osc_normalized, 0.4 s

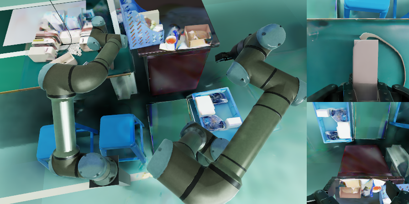R 378 -371 414, 47 0 -88, -1 100 -1, 88. L 780 260 58, 0 0 -100, -5 100 0, 32. Camera -151 20 1089, 45 -3 -89, -11 -99 -2

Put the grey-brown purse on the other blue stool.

[0.000, 0.000, 0.000, 0.000, 0.000, 0.000, -1.00, 0.000, 0.000, 0.002, -0.001, 0.011, 0.014, -0.66]
